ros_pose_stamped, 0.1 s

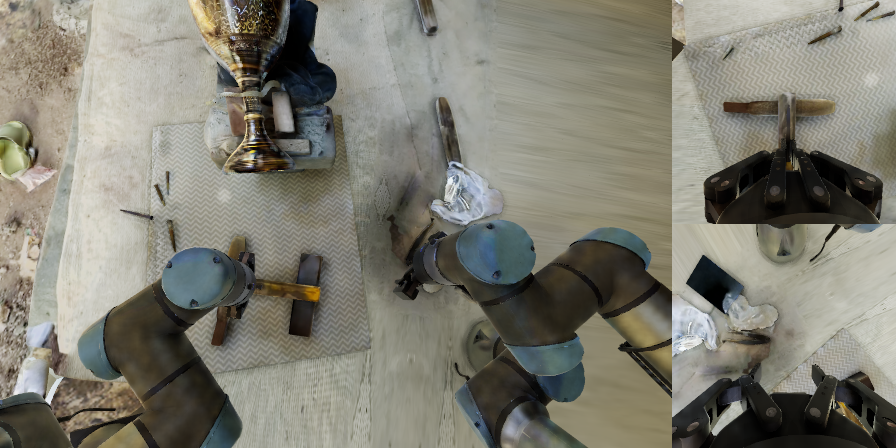R 261 -242 182, 0 0 -100, -64 77 0, 80. L 304 103 126, -1 -3 -100, 93 -37 0, 9. Camera 267 -7 820, 18 -15 -97, -22 -97 11
right_pose: {position: {x: 0.2609, y: -0.2416, z: 0.1823}, orientation: {x: -0.342, y: 0.940, z: 0.000, w: 0.002}}
right_gripper: {position: 0.0801}
left_pose: {position: {x: 0.3038, y: 0.1029, z: 0.1257}, orientation: {x: 0.826, y: 0.563, z: -0.015, w: 0.009}}
left_gripper: {position: 0.0087}

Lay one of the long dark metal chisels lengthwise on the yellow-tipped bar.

right_pose: {position: {x: 0.2610, y: -0.2416, z: 0.1825}, orientation: {x: -0.341, y: 0.940, z: 0.000, w: 0.002}}
right_gripper: {position: 0.0802}
left_pose: {position: {x: 0.3031, y: 0.1029, z: 0.1139}, orientation: {x: 0.826, y: 0.564, z: -0.015, w: 0.009}}
left_gripper: {position: 0.0000}
